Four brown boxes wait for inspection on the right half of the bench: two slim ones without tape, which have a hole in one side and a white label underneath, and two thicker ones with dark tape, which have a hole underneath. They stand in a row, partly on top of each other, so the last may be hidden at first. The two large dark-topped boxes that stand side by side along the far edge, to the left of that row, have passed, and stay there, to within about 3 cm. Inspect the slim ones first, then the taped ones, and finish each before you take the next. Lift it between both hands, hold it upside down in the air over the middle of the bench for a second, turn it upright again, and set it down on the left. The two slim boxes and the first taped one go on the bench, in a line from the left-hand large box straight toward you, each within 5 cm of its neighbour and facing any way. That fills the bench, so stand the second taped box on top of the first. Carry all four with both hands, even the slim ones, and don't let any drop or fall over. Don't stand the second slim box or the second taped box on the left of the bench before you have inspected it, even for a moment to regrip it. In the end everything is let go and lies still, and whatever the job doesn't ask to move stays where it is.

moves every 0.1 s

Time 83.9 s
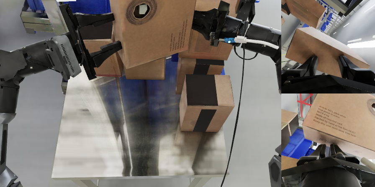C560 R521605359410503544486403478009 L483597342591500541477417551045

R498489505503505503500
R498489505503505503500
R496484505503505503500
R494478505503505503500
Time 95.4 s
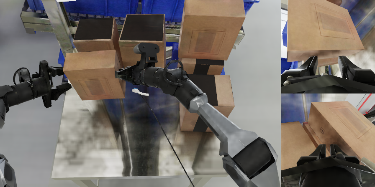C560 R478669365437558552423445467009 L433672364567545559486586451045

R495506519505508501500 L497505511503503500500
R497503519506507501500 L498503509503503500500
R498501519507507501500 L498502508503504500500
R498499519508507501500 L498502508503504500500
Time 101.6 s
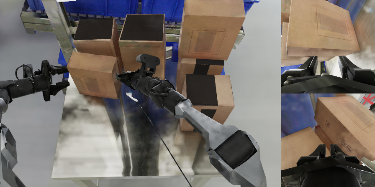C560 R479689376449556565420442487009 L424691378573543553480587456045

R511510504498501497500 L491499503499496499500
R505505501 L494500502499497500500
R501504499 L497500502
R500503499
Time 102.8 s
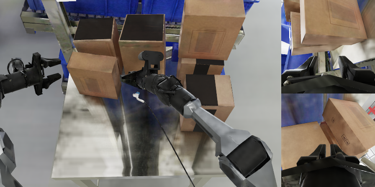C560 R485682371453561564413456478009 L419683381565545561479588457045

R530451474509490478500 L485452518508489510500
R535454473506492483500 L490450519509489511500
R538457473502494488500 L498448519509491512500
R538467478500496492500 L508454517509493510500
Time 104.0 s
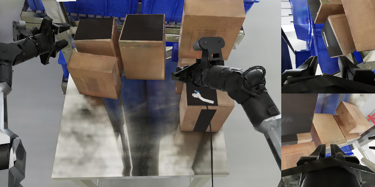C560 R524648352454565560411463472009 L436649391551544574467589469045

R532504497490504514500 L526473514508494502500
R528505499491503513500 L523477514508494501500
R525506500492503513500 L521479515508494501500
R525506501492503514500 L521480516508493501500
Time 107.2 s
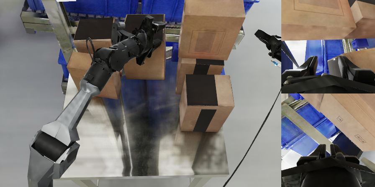C560 R582645381448516584438425476009 L510648388563536569480593470045

R488492503504493509500 L499467509516495497500
R487492500503492509500 L496466510516495497500
R486491499503492508500 L494466511516495498500
R486491498503492508500 L494467511516495498500
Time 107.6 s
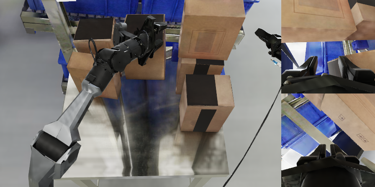C560 R583645383449514585438426475009 L511648388563536569481593470045

R486492498502492509500 L494467510516495498500
R486492498502492509500 L495469509514496498500
R486492496502492508500 L496474507511497498500
R487493495502493506500 L497479505509497498500
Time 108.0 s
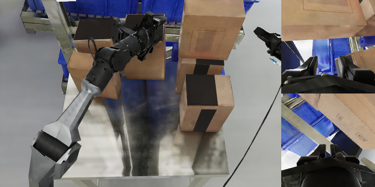C560 R582645384447511584442423473009 L510644390561529573482596477045

R490494495501495504500 L498487504506498498500
R494496496501497502500 L499493502503499498500
R497499498 L499497501
hold
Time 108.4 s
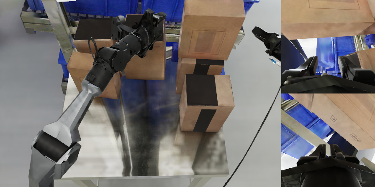C560 R579643383443508582446422470009 L510640391561525576483597482045

hold
hold
hold
R491501500500499499500 L508501499501501500500
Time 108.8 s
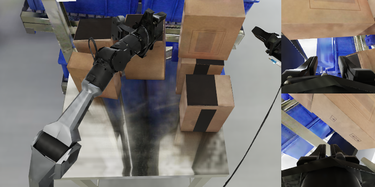C560 R579643383442508581446422469009 L510640391561524575484597482045

R483501501 L517501497502502500500
R476501502499499499500 L525502496503502500500
R476501502 L529503496504503500500
R481498503 L525504497502502500500
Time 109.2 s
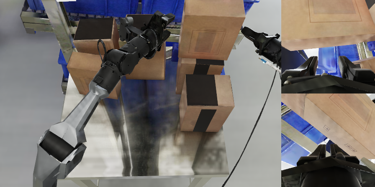C560 R572643383440509579446422468009 L517640389563522575483597485045

R485497503500502501500 L521505497499501500500
R485494500501500501500 L519508496498501500500
R482493496501498501500 L520513493498502501500
R480492493501497500500 L520517490497503502500
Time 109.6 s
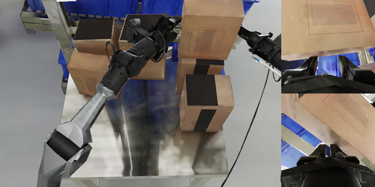C560 R566642384439508579447421468009 L522641388564521574484598486045

R476490490502495500500 L524521487497504503500
R477485490502495502500 L525518486495505501500
R478479491502495503500 L526514485493506500500
R480480483501493503500 L525508473491509501500
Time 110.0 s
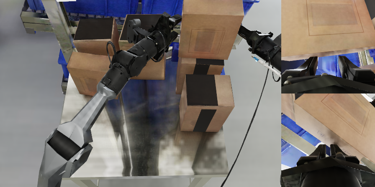C560 R566641383441508580448421469009 L522641389564521574486598485045

R481482474501490502500 L523503461490511502500
R480482467501488502500 L520500452490512502500
R478485464500487501500 L516498447490512502500
R470486466499486501500 L509496448490512501500
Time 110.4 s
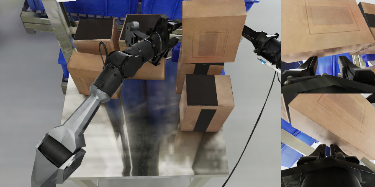C560 R566635376437504578452419466009 L521638379569527568487596476045

R463486468498486502500 L502496451489511501500
R457483471498486503500 L496495454489511500500
R453481472499486504500 L492495457488511499500
R449477474499485505500 L488494459488512498500
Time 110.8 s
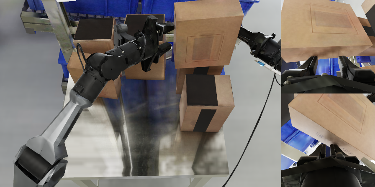C560 R558629370431502573458417463009 L514630369573529562489594469045

R447474475499485505500 L486494460487513498500
R446469477498485507500 L484492461487513497500
R446465477499485507500 L483491462486514496500
R450467480499487507500 L487491466487513495500
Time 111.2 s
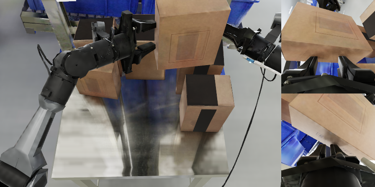C560 R544620366423498564469413461009 L501619360579526556494593464045

R455471484498489506500 L490493470488513495500
R462475488498491506500 L495496475489512496500
R461472489498491507500 L494492474489512493500
R459470490497491507500 L492487473489511489500
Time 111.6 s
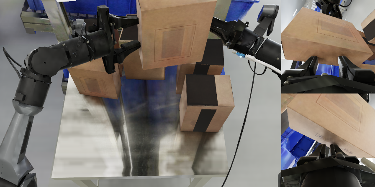C560 R533611362418493557479411460009 L492609354582522553501592460045

R459468491496490508500 L492481472491511485500
R461468492495491509500 L494478473492511482500
R467475495495493508500 L498481479493512481500
R472480497495494506500 L500483484493512480500
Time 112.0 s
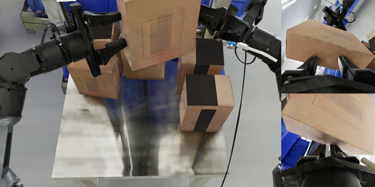C560 R524600361415486551492408462009 L485597345587507549515591461045

R479490499497495503500 L505494493493510486500
R485497499498497501500 L508503500492509491500
R489503500 L510510505492507495500
R490503500 L510513507492507496500
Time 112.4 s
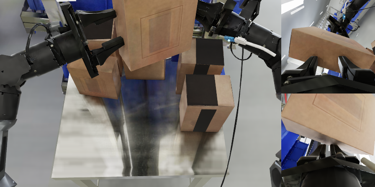C560 R522598361414485549496407464009 L484593342589500546520590461045

R490503500 L511514508492507496500
R490503499 L511514508492507497500
R492503498 L510513508493505498500
R492502496 L508511507494504498500
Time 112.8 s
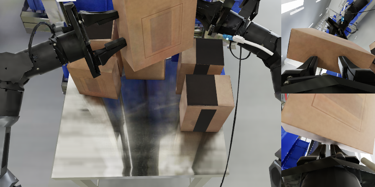C560 R522598363416485551495407465009 L485595343590500544521588457045

R491502494501497498500 L506507503496503499500
R491500492501496499500 L505505501497503499500
R491500491501496499500 L505504500497502499500
R491500491501496498500 L505504500497502499500
R491500491501496498500 L505504500497502499500
R491500491501496499500 L505503500497502499500
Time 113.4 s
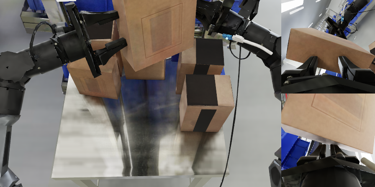C560 R522598363416485552495406465009 L485596344590501543521587456045

R491500491501496499500 L505503500498502499500
R492500492501496499500 L504503500498502499500
R492500492501496499500 L505503500498502499500
R492500491501496499500 L505503500498502499500
R491500491501496499500 L504503500498502499500
R492500491501496499500 L504503500498502499500
R492500491501496499500 L504503500516502508500
R492500491501496499500 L505503500534501517500
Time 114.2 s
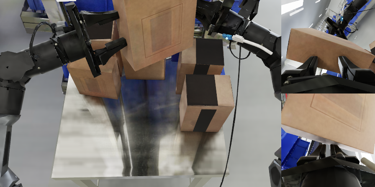C560 R522598363416485552495406465009 L485596344590500543520589458045

R491500491501496499500 L505503500548500524500
R491500491501496499500 L505503500553500526500
R492500491501496499500 L505503500554501527500
R492500491501496499500 L505504499555501527500
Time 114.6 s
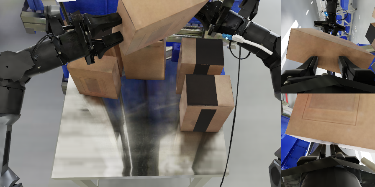C560 R522598363416485552495406465009 L485595344590500543490597520045

R492500491501496499500 L505504499555501528500
R492500491501496499500 L506504498555501528500
R492500491501496499500 L506504497555501528500
R492500491501496499500 L506505497555501529500
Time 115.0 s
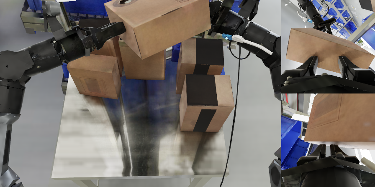C560 R522598363416485552495406465009 L485595344590500544465561571045

R492500491501496499500 L506505498555501529500
R492500491501496499500 L506505498555501529500
R492500491501496499500 L506506498555501530500
R492499491502496499500 L506507498555501530500
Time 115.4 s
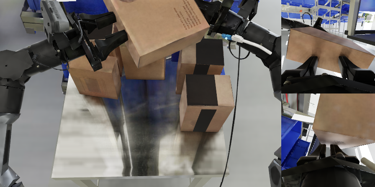C560 R522599363416485552495406465009 L485595343589499545455504589045

R492499491502496499500 L506508498554501530500
R493499490502496499500 L506508498554501530500
R493498490502496499500 L506508499554501530500
R493498490501496499500 L506508499554501530500
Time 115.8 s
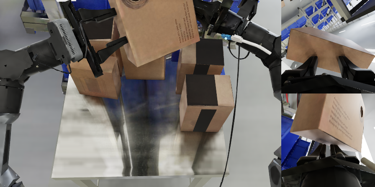C560 R521599364416485552495406465009 L485596343590499544467432565045

R493498490501496499500 L505508500536501521500
R493498490501497499500 L505508501518502512500
R493498490501497499500 L505508501504502505500
R494498490501497499500 L505508501500502503500
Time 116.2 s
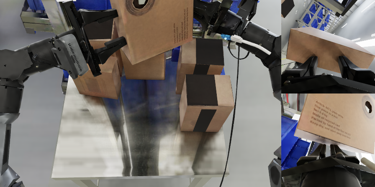C560 R521599364416486552495406465009 L485596343590500544477414546045

R494498491501497499500 L505508501499502502500
R494497491501497500500 L505508501499502502500
R494497490501497500500 L505508501498502502500
R494497490501497499500 L505508501498502502500
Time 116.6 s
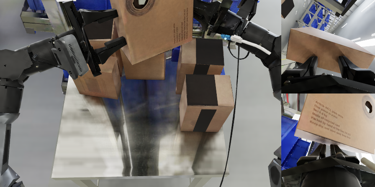C560 R521599364416486552494406465009 L485596343590500544477414545045

R494498491501497499500 L505508501498502502500
R494497490501496500500 L505508501498502501500
R494497490501496500500 L505507501498502501500
R494497490501497500500 L505508502498502502500
R494497490501497500500 L505508501498502501500
R494497491501497500500 L505507501498502501500
R494497490501497500500 L505508501498502501500
R494497490501497500500 L505508501497502501500
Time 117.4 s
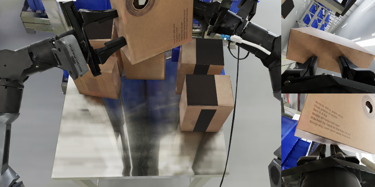C560 R521599364415486552494406465009 L485596343590500544478414545045

R494497491501497500500 L505508501497502501500
R494497491501497500500 L505508501497502501500
R494497490501497500500 L505508501497502501500
R494497490501497500500 L505507501497502501500
